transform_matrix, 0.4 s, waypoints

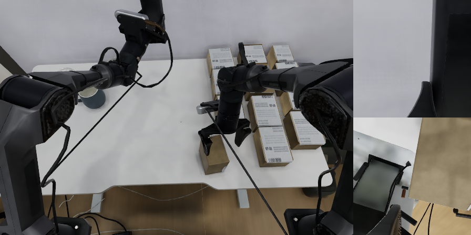R 231 -123 155, -44 5 -90, 29 -94 -19, 99. L 584 72 343, 93 -37 7, -37 -93 -1, 62. Camera -1 3 770, 48 1 -88, -3 -100 -3
right matrix: 0.850 0.289 -0.440 0.231 0.344 -0.938 0.048 -0.123 -0.399 -0.192 -0.897 0.155; gripper: 0.099
left matrix: -0.069 -0.370 0.926 0.584 0.018 -0.929 -0.370 0.072 0.997 -0.008 0.071 0.343; gripper: 0.062

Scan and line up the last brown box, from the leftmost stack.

right matrix: 0.842 -0.235 -0.485 0.230 -0.088 -0.948 0.305 -0.132 -0.532 -0.214 -0.819 0.154; gripper: 0.100
left matrix: -0.068 -0.371 0.926 0.584 0.017 -0.928 -0.371 0.072 0.998 -0.010 0.070 0.342; gripper: 0.045
